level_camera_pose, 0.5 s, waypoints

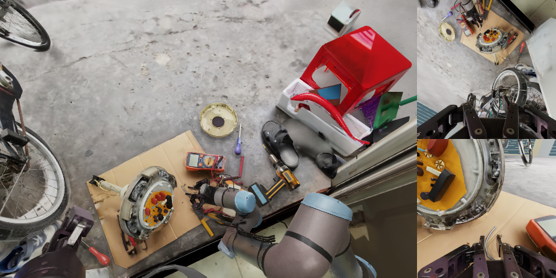R -84 1097 251, -74 61 27, 33 -1 94, 26. L -236 419 31, -42 74 53, -53 27 -80, 57. Camera 1138, 0 91 42, 100 0 0
R479774313426561527533499594026 L441605258458574553447527420057

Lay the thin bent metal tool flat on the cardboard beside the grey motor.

R478776313426561527533500594000
